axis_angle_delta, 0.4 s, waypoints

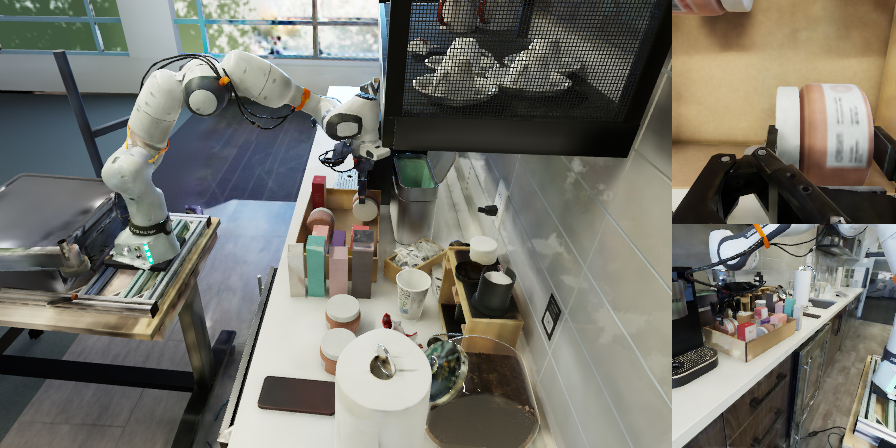R 663 194 106, 0 -2 -100, -2 100 -2, 70. Camera 729 -1108 862, -10 83 -55, 99 12 0

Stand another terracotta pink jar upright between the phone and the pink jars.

position: -4.3 -14.6 10.6; rotation: -0.83 -0.25 0.50 15.8; gripper: 3.0
